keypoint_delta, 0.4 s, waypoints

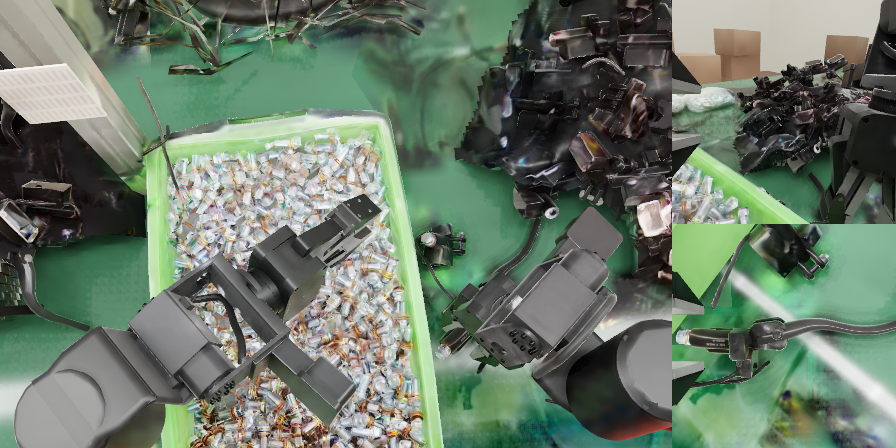R 149 776 80, -18 98 -3, 70 10 -71, 37. L 22 659 179, 70 34 62, -19 94 -29, 32. Camera 860, 0 97 26, 100 0 0

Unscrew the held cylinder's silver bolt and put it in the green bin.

R491557498498500502505501495 L500500500501496501499504499
